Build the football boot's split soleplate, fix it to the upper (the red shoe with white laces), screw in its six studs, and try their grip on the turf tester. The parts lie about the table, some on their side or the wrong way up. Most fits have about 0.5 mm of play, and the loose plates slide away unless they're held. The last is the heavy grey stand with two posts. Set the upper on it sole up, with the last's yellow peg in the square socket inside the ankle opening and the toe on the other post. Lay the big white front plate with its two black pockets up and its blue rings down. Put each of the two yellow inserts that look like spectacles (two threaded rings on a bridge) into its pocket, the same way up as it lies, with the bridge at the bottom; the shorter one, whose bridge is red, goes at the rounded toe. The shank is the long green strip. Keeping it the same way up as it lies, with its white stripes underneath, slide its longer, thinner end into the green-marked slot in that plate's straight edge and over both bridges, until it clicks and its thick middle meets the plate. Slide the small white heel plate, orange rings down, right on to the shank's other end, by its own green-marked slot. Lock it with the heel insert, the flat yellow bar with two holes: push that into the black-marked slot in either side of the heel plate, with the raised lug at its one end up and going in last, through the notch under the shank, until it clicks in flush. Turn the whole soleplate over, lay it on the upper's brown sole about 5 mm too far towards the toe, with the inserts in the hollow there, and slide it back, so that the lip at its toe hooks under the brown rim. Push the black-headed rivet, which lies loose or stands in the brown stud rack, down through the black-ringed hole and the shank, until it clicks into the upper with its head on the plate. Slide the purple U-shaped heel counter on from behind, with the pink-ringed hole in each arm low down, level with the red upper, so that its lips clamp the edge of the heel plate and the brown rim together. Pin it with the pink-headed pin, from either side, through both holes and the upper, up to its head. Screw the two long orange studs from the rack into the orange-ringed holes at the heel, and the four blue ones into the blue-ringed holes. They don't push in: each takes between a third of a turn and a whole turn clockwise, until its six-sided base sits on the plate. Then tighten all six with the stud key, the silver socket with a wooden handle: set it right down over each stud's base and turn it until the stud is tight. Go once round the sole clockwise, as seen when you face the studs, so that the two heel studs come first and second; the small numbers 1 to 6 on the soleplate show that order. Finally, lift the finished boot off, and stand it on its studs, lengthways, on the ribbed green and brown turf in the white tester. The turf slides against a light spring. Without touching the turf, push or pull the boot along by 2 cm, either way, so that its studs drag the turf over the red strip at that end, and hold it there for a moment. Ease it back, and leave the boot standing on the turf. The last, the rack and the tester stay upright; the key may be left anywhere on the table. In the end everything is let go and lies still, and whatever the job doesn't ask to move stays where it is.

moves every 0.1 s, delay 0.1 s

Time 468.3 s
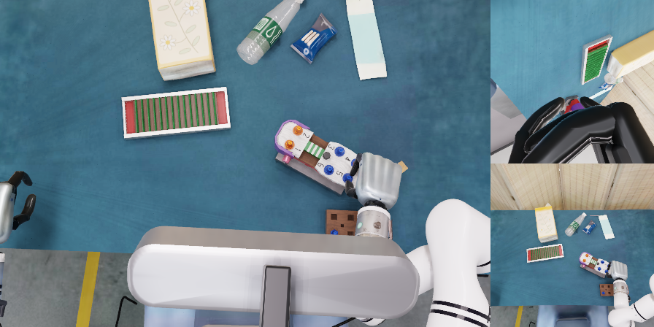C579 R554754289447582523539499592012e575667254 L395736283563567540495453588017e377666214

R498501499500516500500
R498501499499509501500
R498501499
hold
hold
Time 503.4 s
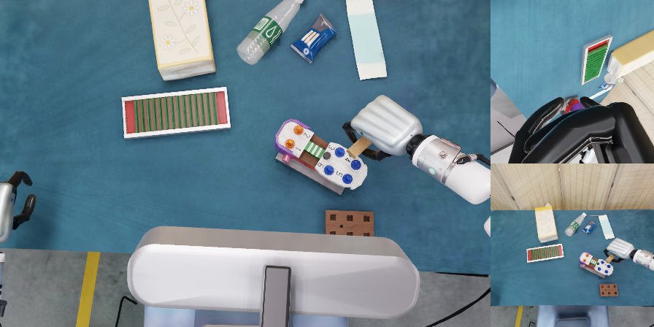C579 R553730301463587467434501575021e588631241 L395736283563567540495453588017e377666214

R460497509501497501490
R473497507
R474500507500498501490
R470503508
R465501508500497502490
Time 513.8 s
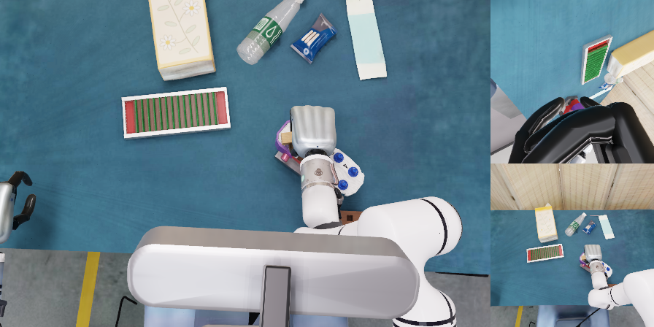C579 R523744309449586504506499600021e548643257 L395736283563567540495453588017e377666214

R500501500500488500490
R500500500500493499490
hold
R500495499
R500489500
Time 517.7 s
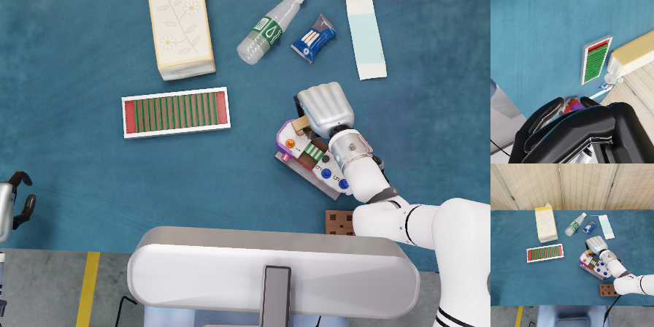C579 R529741316451586488472498596021e568641254 L395736283563567540495453588017e377666214

hold
hold
hold
R500501499499500500514
R500501500499500500512
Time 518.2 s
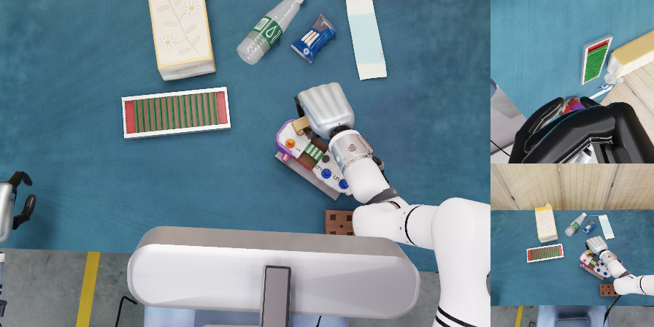C579 R529742316451586488472497596021e568641255 L395736283563567540495453588017e377666214

hold
hold
hold
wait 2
R500502500500495500500
R500503500499490499500
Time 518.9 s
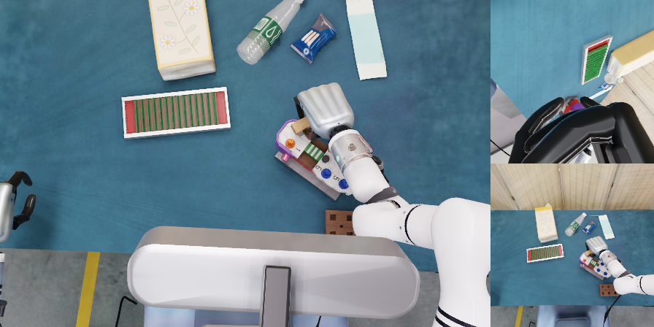C579 R529742316451586487472498596023e568641255 L395736283563567540495453588017e377666214

R501504499499489498500
R500504499499489499500
R500504499499493499489
R501502499500497499489
R499500499500499500495
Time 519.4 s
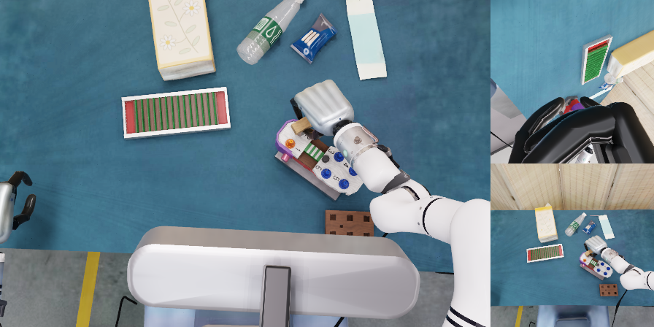C579 R529744316455587479457500590022e574643253 L395736283563567540495453588017e377666214

hold
hold
hold
R500500500500500500484
R500500500500500500484
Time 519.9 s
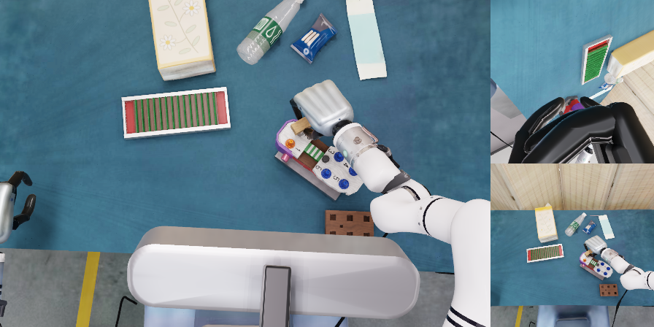C579 R529744316455587478457500590021e574643253 L395736283563567540495453588017e377666214

R500500500500500500484
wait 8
R500500500500506500490
R500500500500513500490
R499500500500516500490
R499501500500515500490
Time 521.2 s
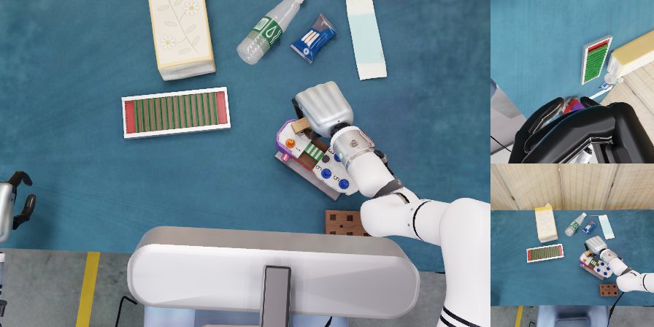C579 R529743316453587484467500594021e570642254 L395736283563567540495453588017e377666214

R499501500500515501490
R499501500500515501490
R499501500500515500490
R499501500500516500490
R499501499500510500490
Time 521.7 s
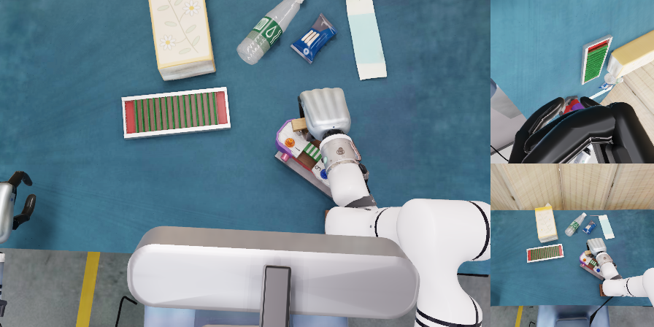C579 R529743316450587497493500600021e558641256 L395736283563567540495453588017e377666214

R499501499500503500490
hold
hold
R500501499500506500490
R499501499500512500490
R499501499500509500490
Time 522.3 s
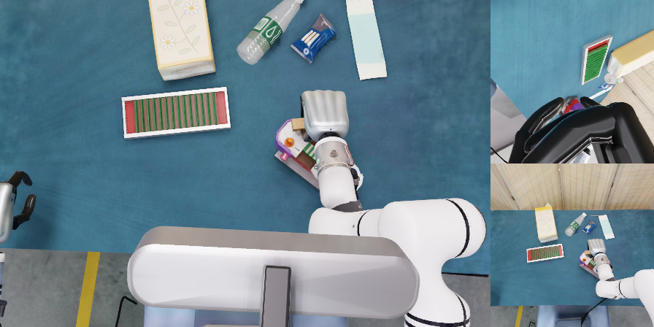C579 R529743316450587502504500600021e553642257 L395736283563567540495453588017e377666214

R499501499500503500490
hold
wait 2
R500501499500506500490
R499501499500512500490
R499501499500509500490
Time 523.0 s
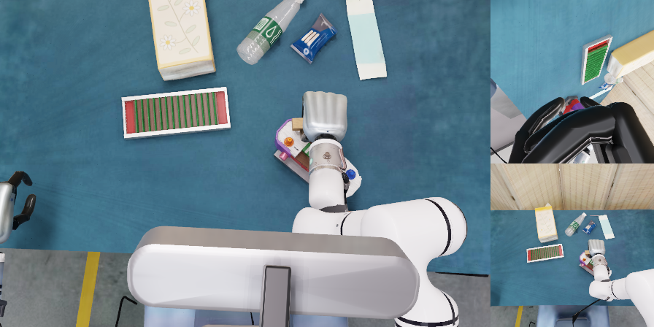C579 R529743316451587507512499599021e549643257 L395736283563567540495453588017e377666214

R499501499499503501490
hold
hold
hold
hold
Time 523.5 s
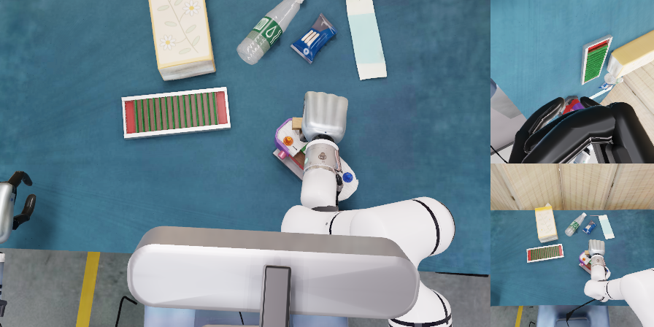C579 R529743316451587511520499598021e546643257 L395736283563567540495453588017e377666214

hold
R500501499500492500490
R500501499500484500490
R500501499500488500490
R501500500500496499490
R501495500
R501489499
